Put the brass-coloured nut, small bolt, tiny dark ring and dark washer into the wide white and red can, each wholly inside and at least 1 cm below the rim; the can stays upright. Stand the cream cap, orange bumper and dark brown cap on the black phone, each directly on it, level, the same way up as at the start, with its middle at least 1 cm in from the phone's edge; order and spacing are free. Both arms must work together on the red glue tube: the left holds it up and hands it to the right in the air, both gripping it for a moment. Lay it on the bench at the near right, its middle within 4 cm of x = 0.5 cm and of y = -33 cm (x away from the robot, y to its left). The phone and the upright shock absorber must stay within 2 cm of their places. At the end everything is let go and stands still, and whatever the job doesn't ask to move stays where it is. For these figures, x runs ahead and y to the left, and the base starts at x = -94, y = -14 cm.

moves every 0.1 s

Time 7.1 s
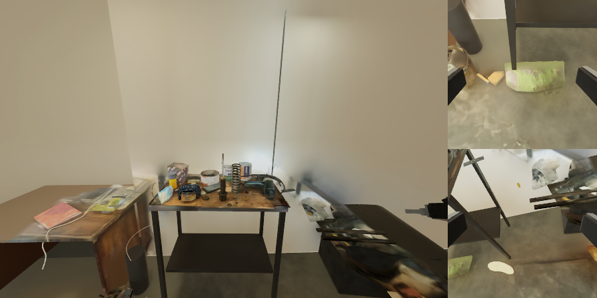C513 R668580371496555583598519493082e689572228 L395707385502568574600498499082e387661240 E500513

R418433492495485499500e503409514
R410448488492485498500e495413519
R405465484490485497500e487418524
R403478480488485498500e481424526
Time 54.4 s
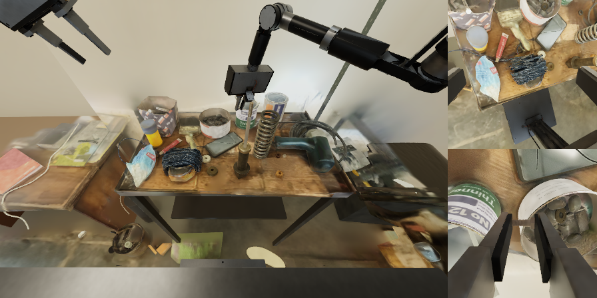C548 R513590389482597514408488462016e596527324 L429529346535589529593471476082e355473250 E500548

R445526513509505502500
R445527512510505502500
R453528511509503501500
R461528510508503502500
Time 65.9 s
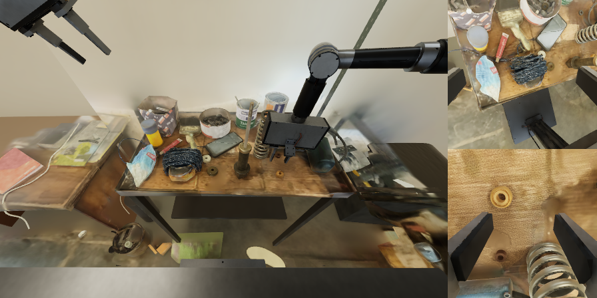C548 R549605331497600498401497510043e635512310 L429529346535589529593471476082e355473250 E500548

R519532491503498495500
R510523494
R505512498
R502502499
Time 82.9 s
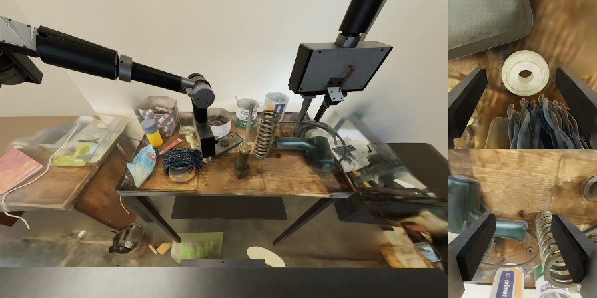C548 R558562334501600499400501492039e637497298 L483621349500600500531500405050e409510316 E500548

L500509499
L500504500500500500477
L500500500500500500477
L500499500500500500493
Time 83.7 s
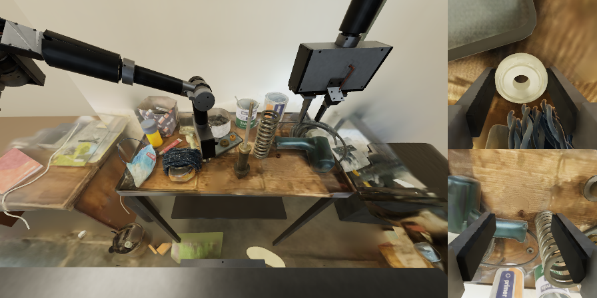C548 R558562334501600499400501492039e637497298 L483623349500600500532500405035e409511317 E500548

L507483504
L509477504
L506486503
L502496501
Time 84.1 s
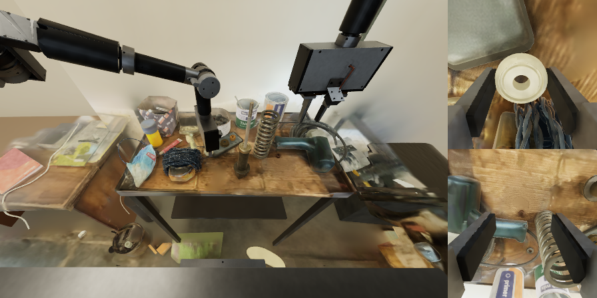C548 R558562334501600499400501492039e637497298 L486615351500600500532500405035e411509315 E500548

hold
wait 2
L500495500500496500490
L500491501500491500490
L501494503501484500490
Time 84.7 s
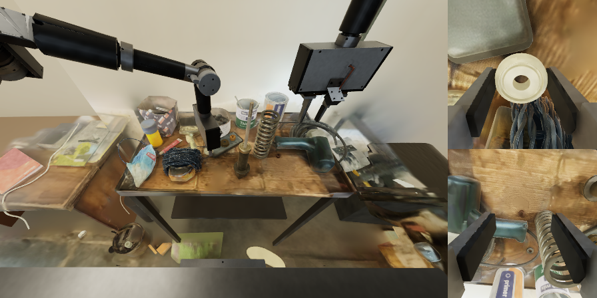C548 R558562334501600499400501492039e637497298 L486613351500600500541500409035e412507314 E500548

L501499503501478500490
L501501503500474500490
L502501504500471500490
L502501505500471501490
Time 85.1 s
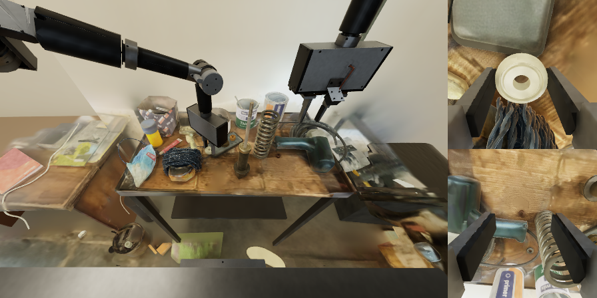C548 R558562334501600499400501492039e637497298 L487614352500600500575500434035e415504312 E500548

L502500505500471501490
L502500506500471500490
L501499506500471500490
L502499505501471501490
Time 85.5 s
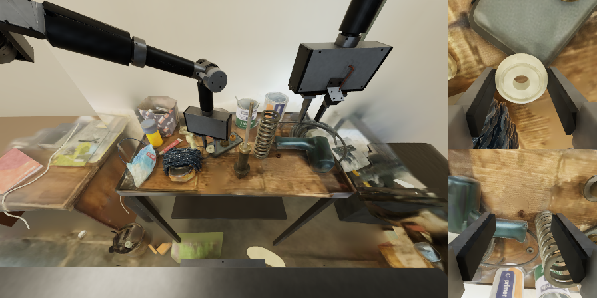C548 R558562334501600499400501492039e637497298 L488614354500600499597500475035e421502310 E500548

L502500505501471501490
L502501506500471500490
L502501506500471500490e505502500
L502502505500471500490e503504502
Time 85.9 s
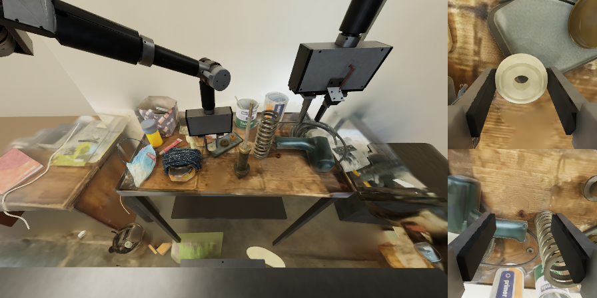C548 R558562334501600499400501492039e637497298 L489614357500600500598500521035e426501308 E500548

L502503505500470500490
L503503505500471500490
L502503506501471500490e503505503
L502501505501471501490e499507505
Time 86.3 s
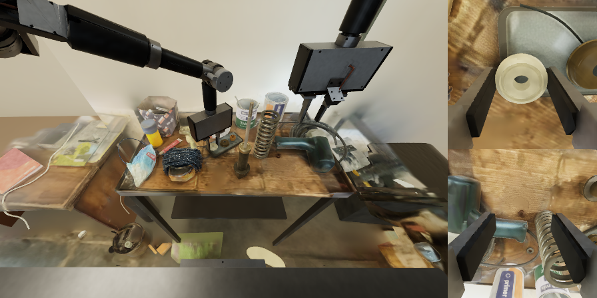C548 R558562334501600499400501492039e637497298 L490616359500600500578500563035e429502308 E500548

L503501503499471500490
L502500504500471500490
L502498505500471500490
L502499504500474500490e497505504
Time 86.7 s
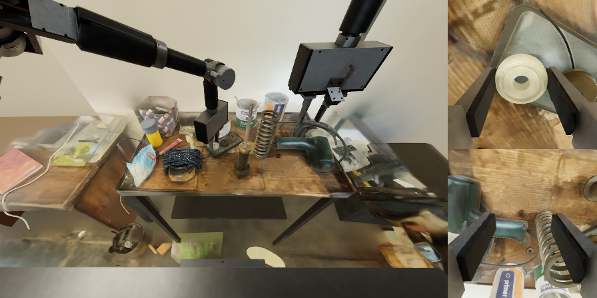C548 R558562334501600499400501492039e637497298 L491616360500600500543500590035e431503307 E500548

L501501503501477500490e492507508
L502506501500484499490
L500509501500490500490
L500509500500494500490
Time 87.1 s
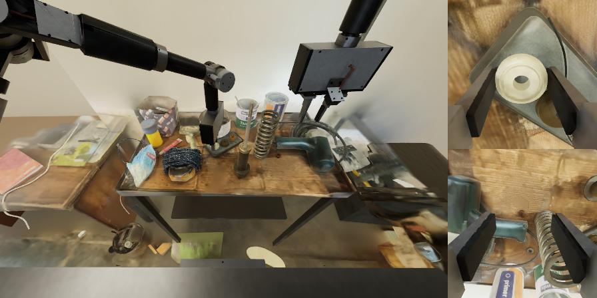C548 R558562334501600499400501492039e637497298 L491618361500600501521499598035e430505309 E500548

L500508500e491512511
L500504500500500500514e490511510
L501501499499500500514
hold
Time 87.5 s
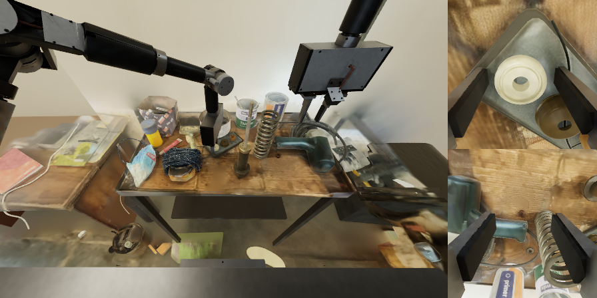C548 R558562334501600499400501492039e637497298 L491620362500600500520500598048e428507312 E500548

hold
hold
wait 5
L499491500500502500500
L498482500499505501500
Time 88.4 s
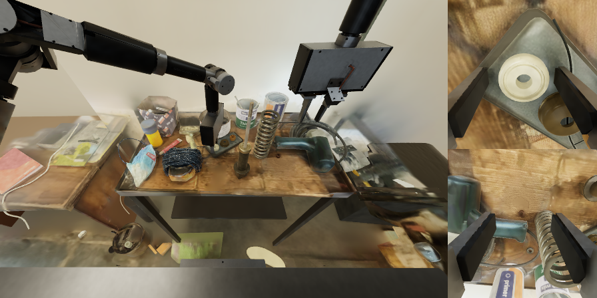C548 R558562334501600499400501492039e637497298 L491619361499600500522500598048e428507311 E500548

L495485502498512502487
L492491504498517502487
L488497505496522503500e491515511
L485500506494527504500e493521513
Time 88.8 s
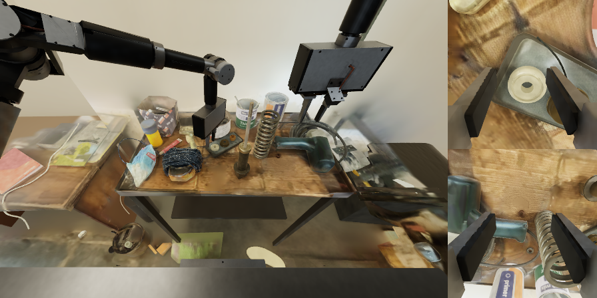C548 R558562334501600499400501492039e637497298 L486614363493600495551508585036e426511314 E500548

L484500505493528504500
L483498506493528503500
L482496506492528503500
L481494506492528503500
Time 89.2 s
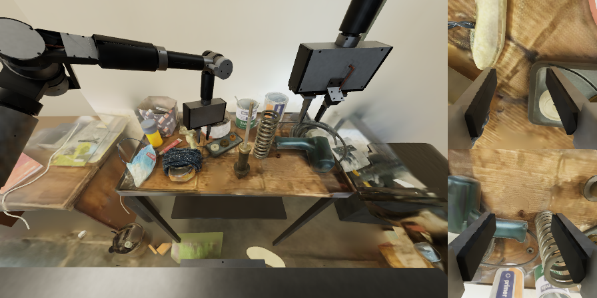C548 R558562334501600499400501492039e637497298 L479613365485598489580518558036e425517317 E500548

L480494507491528502500
L479494507490527502500
L479496507490527501500
L478498506489527501500
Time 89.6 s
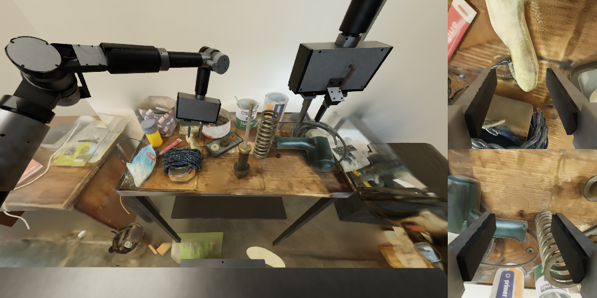C548 R558562334501600499400501492039e637497298 L468610368475595483596527509036e425524320 E500548

L479500506488527501500
L480500506488527500500
L482500506487526500500
L483498507487526500500
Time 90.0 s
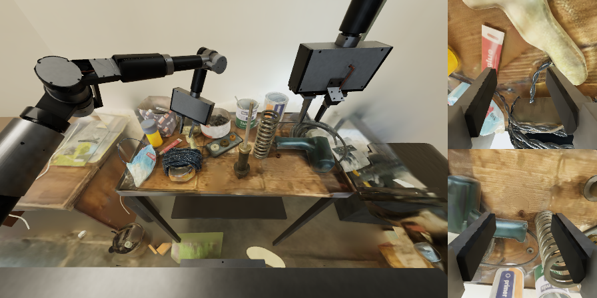C548 R558562334501600499400501492039e637497298 L459610371466591477590524463036e428531321 E500548

L485498507487525499500
L487497506486524498500
L489501503488520498500
L489506502491515499500
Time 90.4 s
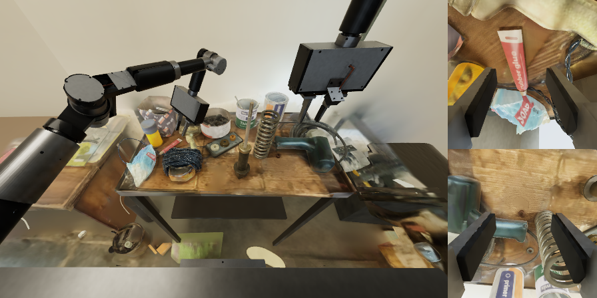C548 R558562334501600499400501492039e637497298 L453609373460587473572512431036e433538321 E500548

L489512498494509500500
L490516496497504500500
L494508497
L498501499
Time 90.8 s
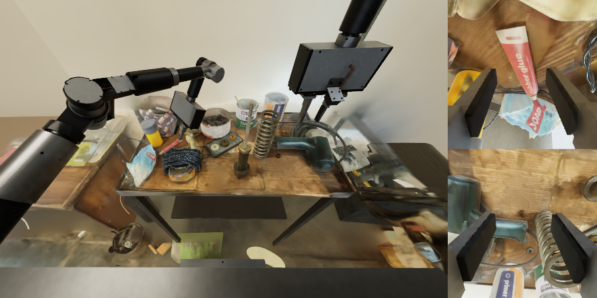C548 R558562334501600499400501492039e637497298 L450614372457586471567509426036e430540322 E500548

hold
hold
hold
L497505499
L494511498501499499500
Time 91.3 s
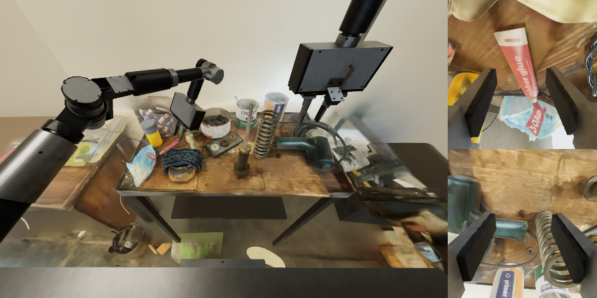C548 R558562334501600499400501492039e637497298 L449616371457586472567509426036e429539323 E500548

L493512497
L493511497
L495508497
L496505498
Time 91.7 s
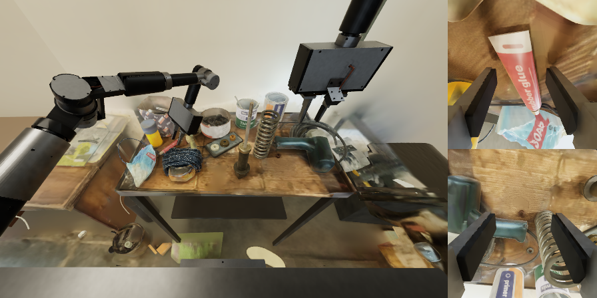C548 R558562334501600499400501492039e637497298 L447620370458586472567509426036e424539324 E500548

L498502499
hold
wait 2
L500501500
L500502500500501500500
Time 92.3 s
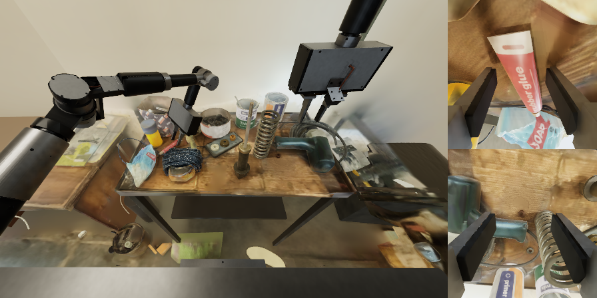C548 R558562334501600499400501492039e637497298 L447621370458586472567509426036e423539324 E500548

hold
L500501500
L500502500
hold
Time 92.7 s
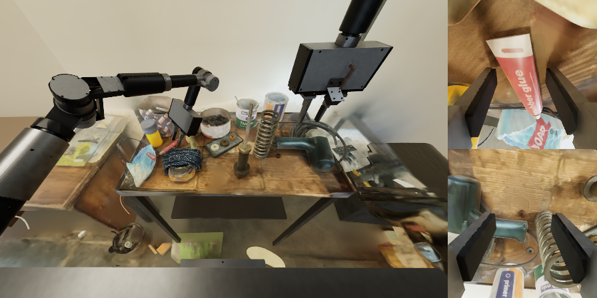C548 R558562334501600499400501492039e637497298 L447621370458586472567509426036e423539324 E500548

L500501500
L500502500
L500502500
L500500500
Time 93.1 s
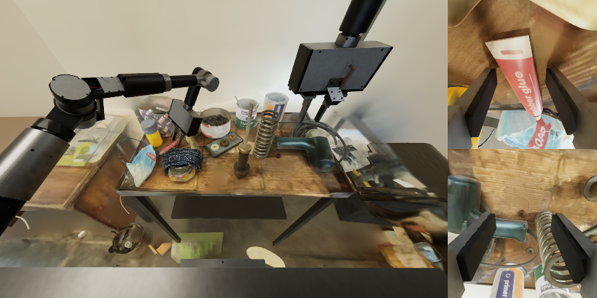C548 R558562334501600499400501492039e637497298 L447622370458586472567508426036e423539324 E500548

hold
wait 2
L500501500500500500475
L500501500500500500475
L500500500500500500489
